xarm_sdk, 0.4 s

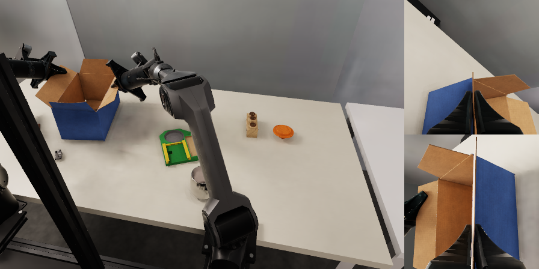R 446 155 148, 31 81 -50, 10 -55 -83, 3. L 476 373 162, 83 -35 -44, 12 -65 75, 3. Camera -316 -294 630, 75 15 -64, 20 -98 1
right.set_servo_cartesian([446.0, 155.3, 148.0, -121.3, -14.6, -12.3])
right.set_gripper_position(23)
left.set_servo_cartesian([476.3, 373.1, 161.7, 120.3, -29.6, 51.0])
left.set_gripper_position(23)

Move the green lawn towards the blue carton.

right.set_servo_cartesian([448.4, 153.9, 146.0, -121.3, -14.6, -13.0])
right.set_gripper_position(0)
left.set_servo_cartesian([476.3, 369.6, 160.8, 120.6, -29.6, 50.0])
left.set_gripper_position(0)
